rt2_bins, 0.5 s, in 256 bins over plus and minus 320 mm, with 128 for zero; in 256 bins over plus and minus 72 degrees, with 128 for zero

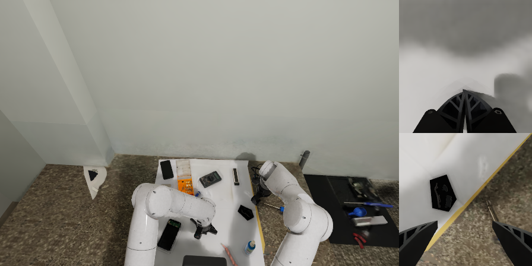R 475 -301 135, 1 0 -100, 71 -70 1, 79. L 327 3 13, -1 -1 -100, 41 91 -1, 3. Camera -75 16 1179, 70 3 -71, 6 -100 2

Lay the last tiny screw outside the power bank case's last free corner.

0 128 128 128 128 128 128 1 128 128 138 129 128 128 255
